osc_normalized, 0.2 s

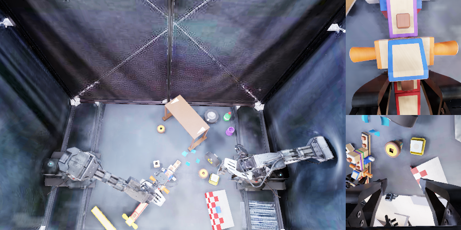R -50 -275 184, -11 41 -91, -33 -87 -35, 57. L -107 59 40, 22 -18 -96, -63 -78 0, 31. Camera -228 6 1245, 42 -3 -91, 1 -100 3

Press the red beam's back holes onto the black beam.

[0.000, 0.000, 0.000, 0.000, 0.000, 0.000, -0.90, 0.002, 0.015, -0.038, 0.029, 0.003, 0.000, 0.41]
